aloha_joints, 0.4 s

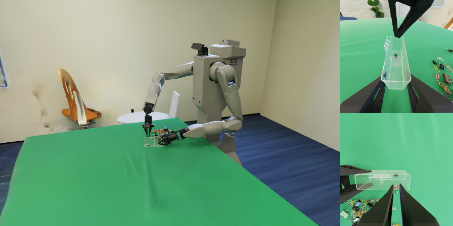R joints -76 -16 104 74 -68 -54 13, 616 117 97, 9 23 -97, 94 -35 1, 14. L joints -16 10 -7 -103 3 17 12, 532 151 39, 87 -32 -37, -34 -94 0, 43. Camera 1001 1703 879, -32 -88 -34, -94 34 0
[-0.280, 0.169, -0.118, -1.789, 0.048, 0.290, 0.212, 0.48, -1.330, -0.271, 1.821, 1.284, -1.181, -0.940, 0.219, 0.15]

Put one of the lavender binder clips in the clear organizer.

[-0.280, 0.169, -0.118, -1.789, 0.048, 0.290, 0.212, 0.41, -1.313, -0.243, 1.842, 1.232, -1.163, -0.907, 0.251, 0.08]
